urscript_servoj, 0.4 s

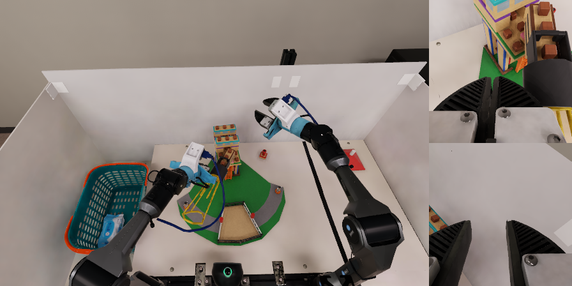R joints 6 97 -91 64 28 -98, 520 -107 353, 81 54 -25, 58 -64 50, 36. L joints -26 78 -63 -1 35 1, 361 116 213, 63 -31 -71, -43 -90 1, 0. Camera -80 70 905, 63 0 -78, -2 -100 -1
servoj([0.1077, 1.6983, -1.5829, 1.1126, 0.4925, -1.7043]) # right
rq_move(155) # right
servoj([-0.4550, 1.3686, -1.1072, -0.0154, 0.6156, 0.0211]) # left
rq_move(255) # left

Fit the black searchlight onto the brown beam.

servoj([0.0732, 1.7695, -1.5346, 1.1325, 0.4542, -1.6362]) # right
rq_move(158) # right
servoj([-0.4962, 1.3657, -1.1048, 0.0273, 0.6116, -0.0277]) # left
